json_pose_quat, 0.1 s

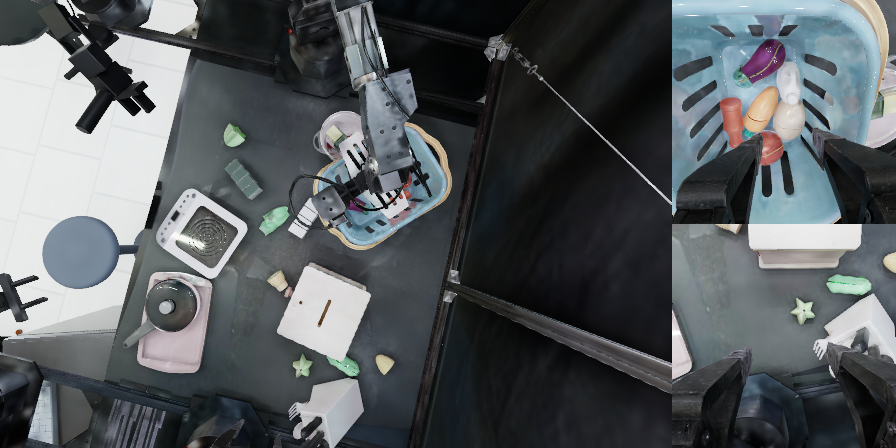R 94 -295 233, 6 41 -91, 99 -16 0, 57. L 179 172 140, -8 3 -100, -74 66 8, 38. Camera 145 48 758, -1 4 -100, 97 23 0
{"right": {"position": [0.094, -0.295, 0.233], "rotation": [0.140, -0.746, -0.631, -0.162], "gripper": 0.057}, "left": {"position": [0.179, 0.172, 0.140], "rotation": [0.029, 0.409, -0.912, -0.029], "gripper": 0.038}}

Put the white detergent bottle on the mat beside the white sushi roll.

{"right": {"position": [0.095, -0.295, 0.233]}, "left": {"position": [0.169, 0.173, 0.135], "rotation": [0.025, 0.409, -0.910, -0.063], "gripper": 0.037}}
